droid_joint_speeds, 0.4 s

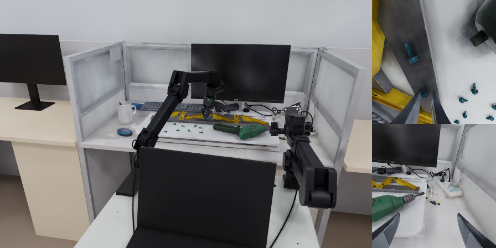R joints 6 2 2 -4 5 -6, 243 -293 111, 99 2 -11, 3 -99 11, 88. L joints -28 138 132 -81 -11 65, 441 107 32, 10 14 -98, -99 5 -9, 17. Camera -964 -97 593, 90 20 -39, 22 -98 1

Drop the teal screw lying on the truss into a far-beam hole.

[0.00, 0.00, 0.00, 0.00, 0.00, 0.00, 0.00, 0.00, -0.01, -0.02, 0.02, 0.01, 0.00, 1.00]
